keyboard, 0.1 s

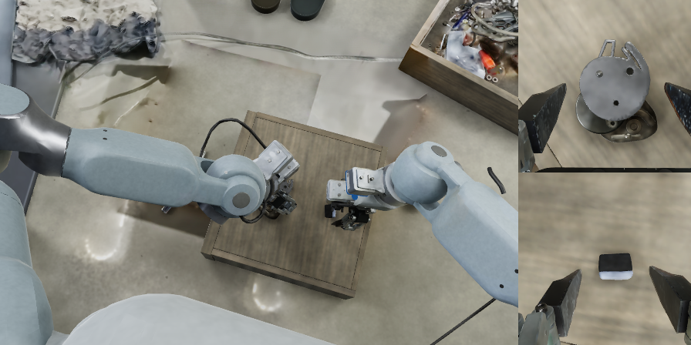R 160 1055 229, -34 94 1, 3 0 100, 60. L 38 1030 271, 25 94 24, 69 0 -73, 81. Camera 1182, 0 96 28, 100 0 0

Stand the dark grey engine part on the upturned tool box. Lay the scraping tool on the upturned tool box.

R> d2 r9 s2 L> a2 r10 s1
